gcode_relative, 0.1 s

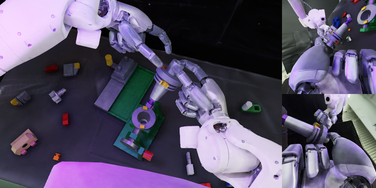R 477 -12 304, 41 88 22, -65 12 75, 27, tips -44 -77 198, -43 -114 200, -21 -75 99, -2 -79 92, 15 -87 82. L 485 37 309, -56 -62 -55, 76 -11 -64, 89, tips -61 49 199, -63 153 198, -20 75 102, 0 77 96, 19 83 84. Camera 187 3 796, 38 9 -92, 24 -97 0

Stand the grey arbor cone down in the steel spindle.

T1 G91 G1 X0.0 Y0.0 Z0.0 A0.0 B0.0 C0.0 S0.0
T2 G91 G1 X-1.2 Y-1.0 Z-2.5 A0.4 B0.8 C0.0 S91.0
